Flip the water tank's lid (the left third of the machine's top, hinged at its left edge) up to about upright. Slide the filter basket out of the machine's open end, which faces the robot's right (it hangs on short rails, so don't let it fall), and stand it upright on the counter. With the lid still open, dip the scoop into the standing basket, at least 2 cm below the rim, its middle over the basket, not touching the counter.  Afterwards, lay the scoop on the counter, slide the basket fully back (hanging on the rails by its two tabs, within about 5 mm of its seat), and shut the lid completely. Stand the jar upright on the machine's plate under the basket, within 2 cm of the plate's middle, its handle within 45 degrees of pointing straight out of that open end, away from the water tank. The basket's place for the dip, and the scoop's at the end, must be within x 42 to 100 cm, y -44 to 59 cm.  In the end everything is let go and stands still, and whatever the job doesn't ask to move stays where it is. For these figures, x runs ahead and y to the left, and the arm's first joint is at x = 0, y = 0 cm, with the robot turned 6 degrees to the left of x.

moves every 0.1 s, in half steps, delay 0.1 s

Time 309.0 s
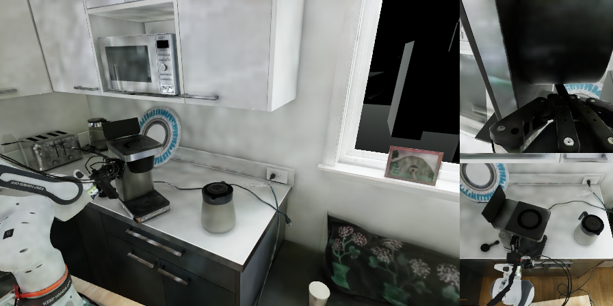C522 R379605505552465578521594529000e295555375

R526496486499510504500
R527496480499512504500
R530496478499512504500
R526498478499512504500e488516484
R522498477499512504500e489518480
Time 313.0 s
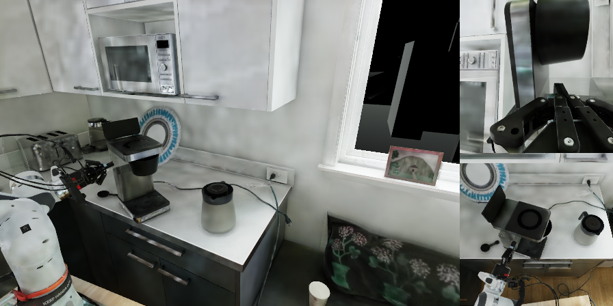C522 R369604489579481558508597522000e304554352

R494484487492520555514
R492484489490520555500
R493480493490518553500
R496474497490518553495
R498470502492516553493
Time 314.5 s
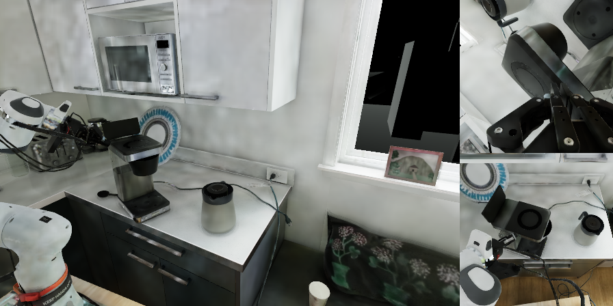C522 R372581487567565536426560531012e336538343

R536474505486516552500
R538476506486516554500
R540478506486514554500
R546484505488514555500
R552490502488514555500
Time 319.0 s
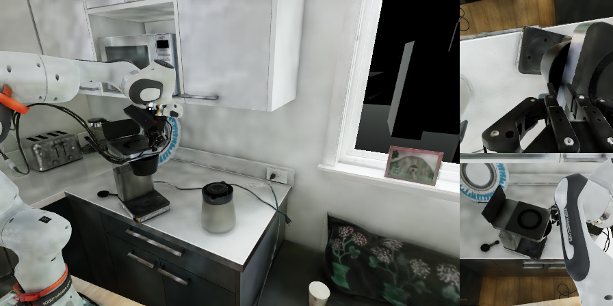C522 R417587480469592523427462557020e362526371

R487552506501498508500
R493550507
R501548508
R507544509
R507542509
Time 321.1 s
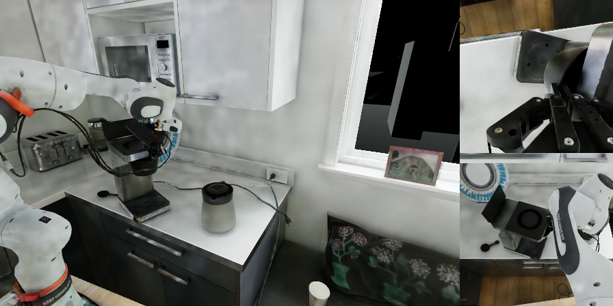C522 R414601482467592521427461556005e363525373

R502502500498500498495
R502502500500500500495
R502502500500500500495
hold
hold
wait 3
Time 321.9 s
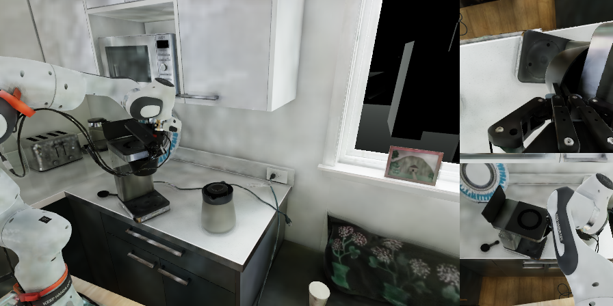C522 R414601482468593521427462557005e363525373

hold
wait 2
R509498491495500493495
R517494482490500486495
R527494472487500482495
R532492462485500481495
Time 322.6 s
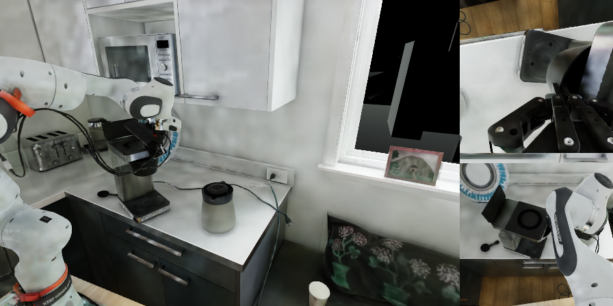C522 R416602481473595518425468558004e363525373

R535498455490500488495
R538506449493502493495
R537528445
R535550443
R525546453
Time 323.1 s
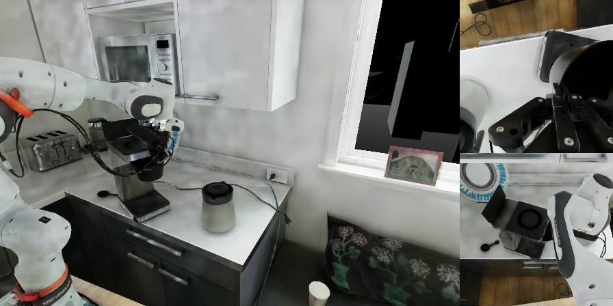C522 R423607474479597513424476561004e362526372

R491540452
R459530451502500500496
R439524448504502501496
R422516444504504501496
R412512440504508499496
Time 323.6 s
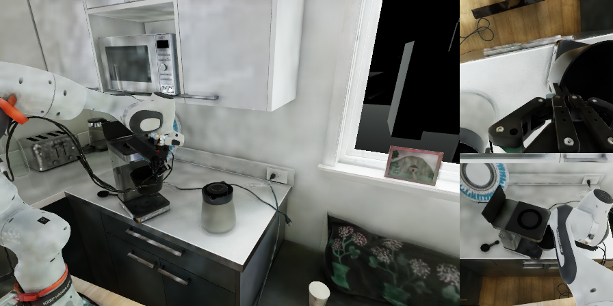C522 R419617467477597511425475561004e360526367

R408510438504510499496
R425504448505508497496
R423504458505510497496
R420504468505512497496
R409508474504514499496
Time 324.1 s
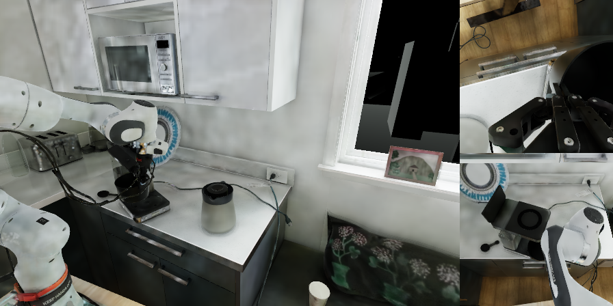C522 R405621460478597513427475564004e353530355

R424504478504512499496
R419504486504512499496
R414504493506514501496
R403506499506514503496
R419502502506512503496
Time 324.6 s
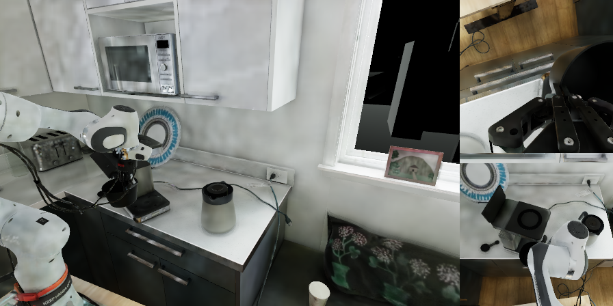C522 R390625458481597513430477568004e347534346

R416502509506514503496
R414500519506514503496
R405502526504516503496
R420500522504514503496
R421500528504514503496
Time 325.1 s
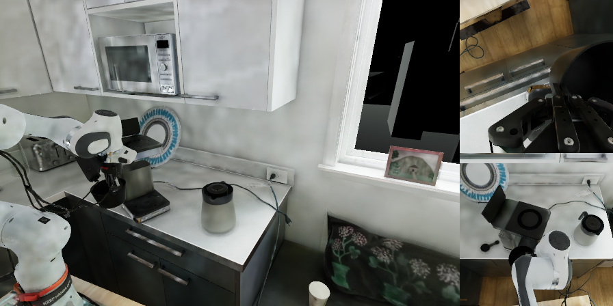C522 R376628461482597515435477572004e345536342

R420500534503516505496
R413502543503516505496
R428500538501514504496
R429502542499514504496
R428504550499516504496
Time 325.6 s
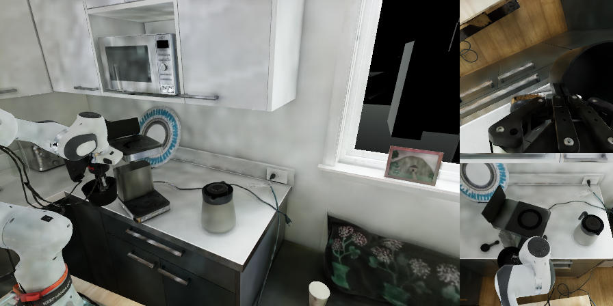C522 R363630468484597518440476576004e346536343

R420506559499518504496
R431504552499514506496
R432502561497514506496
R435498571497516508496e488470577
R429498582497518508496e486466591
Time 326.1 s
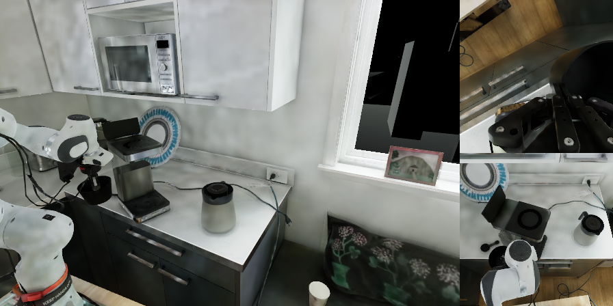C522 R352633475486597521446475581004e346533349

R438498574497516508496
R440502576497516506496
R441502582497518506496
R436504589497520508496
R446502577497518508496
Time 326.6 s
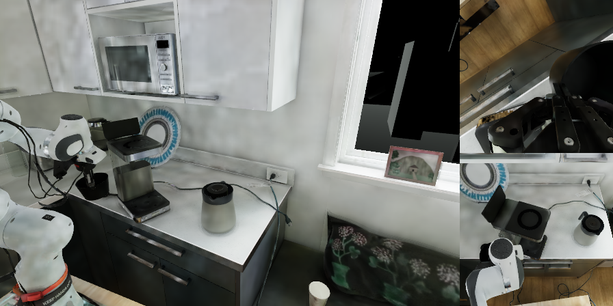C522 R341635487488597523454474585004e346529361

R447504581495518507496
R450504588495520507496
R449506597495522505496
R457504585495518505496
R458506589495518505496
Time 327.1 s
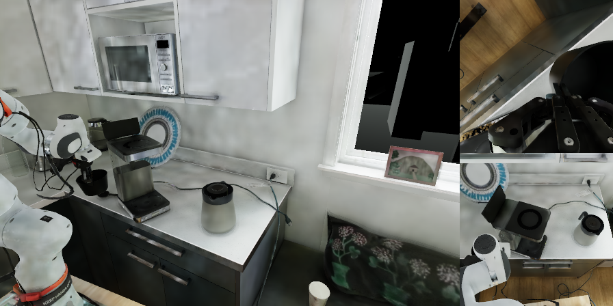C522 R332637500490596524464474589004e346526376

R460508593497520506496
R456508601497522504496
R463506585497518504496
R462508589495518505496
R465508596495520505496
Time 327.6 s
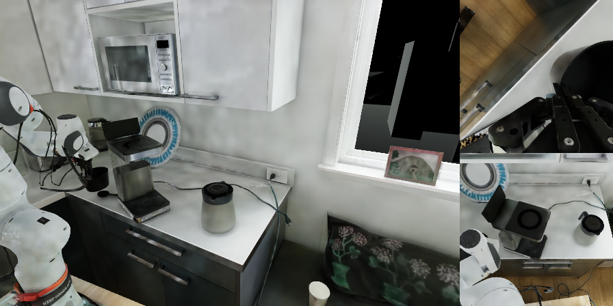C522 R326640512492596525473474592004e349526392

R464508606497524506496
R468506592497520508496
R471508597497522508496
R475510601497524508496
R475510610497526506496
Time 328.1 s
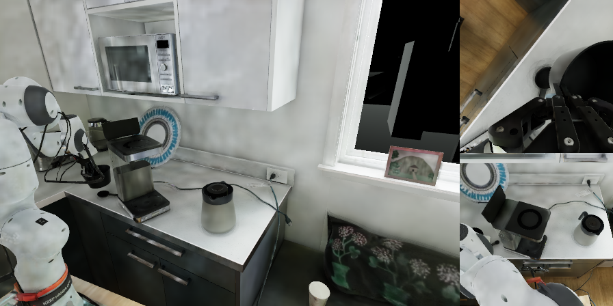C522 R320642526495596527483473595004e355529408

R478508590495522505496
R480512590493524505496
R486514593491526503496
R488512595492526501496
R494508578494522501496
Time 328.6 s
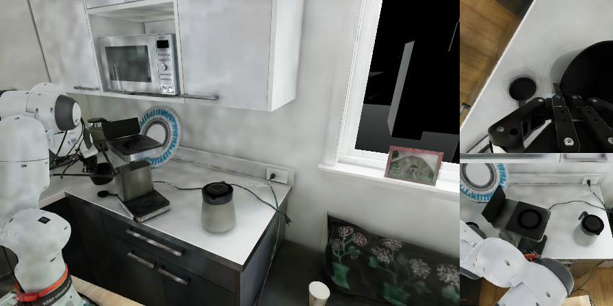C522 R315646541496596528496472596004e359536422

R499520561494516499496
R508526542494514499496
R511528532492512497496
R513518524494510497496
R513512520494508497496
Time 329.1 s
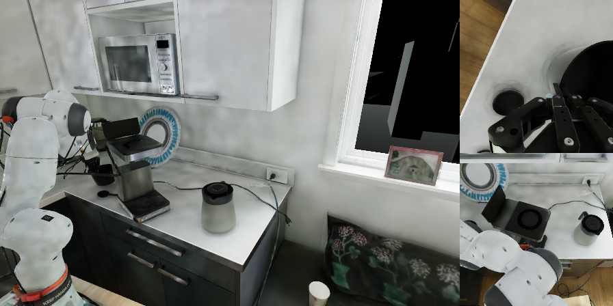C522 R313653547496596527501473596004e359541431

R516508517496506497496
R516506515496506497496
R518506515498506498496
R516500517498506498496
R513502518498506500496
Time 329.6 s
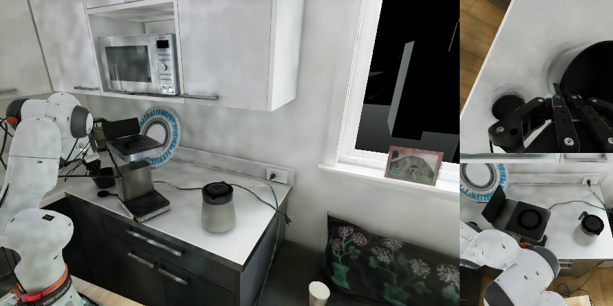C522 R313657547497597526501474597004e359543434

R513502518500506500496
R514504516498506500496
R514504514498506500496
R514504514498506500496
R514504514498506500496
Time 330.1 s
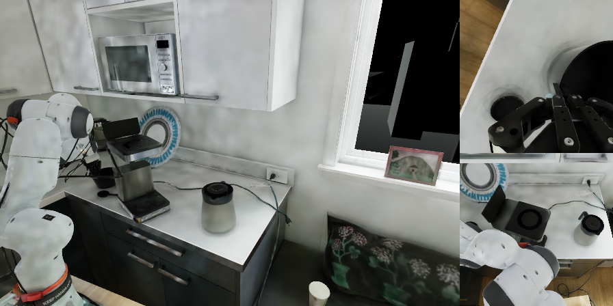C522 R313657548497596527501473596004e359544434

R514504512498506500496
R514504512498506500496
R514504512
R511502508
R508502503
R505502497
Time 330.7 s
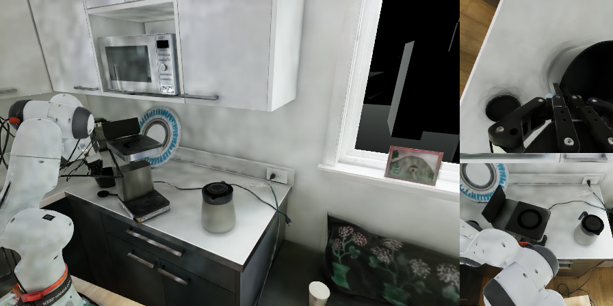C522 R314657550497596527504473596004e359544435

R503502494
R503502492
R503502492
R503502492
R503502492
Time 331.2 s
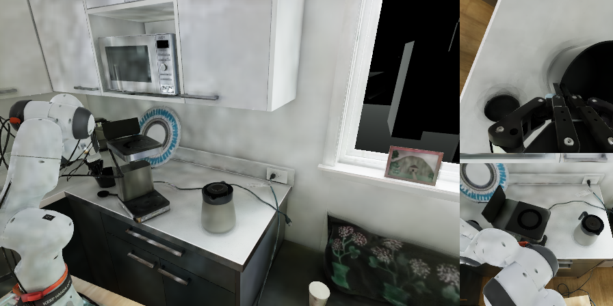C522 R315657550497596527504473596004e359545435

R501502494
R501502494
R501502494
R501502494
R501502494498500500516
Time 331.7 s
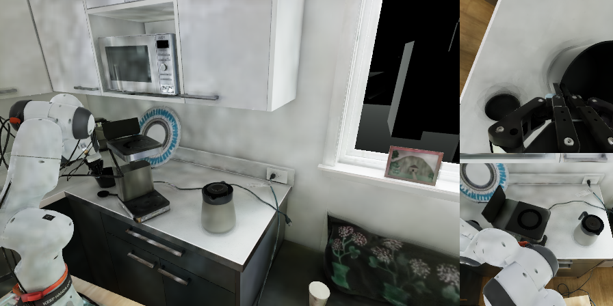C522 R315657550498596526504474596004e359545435

R501502494498500500516
R499502496498500500515
R493492505504498503507
R493486509
R495482509506498503500
